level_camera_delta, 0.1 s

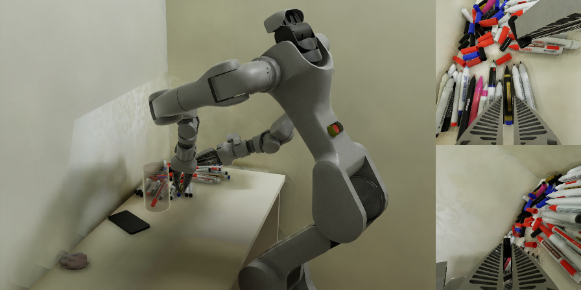R -97 801 1991, -93 33 16, 37 86 35, 14. L -151 881 1905, -13 92 36, 97 19 -12, 18. Base. Camera 894, 0 34 94, 100 0 0

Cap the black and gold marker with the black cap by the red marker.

R500500500500500500486 L500500500500500501501 B500500500
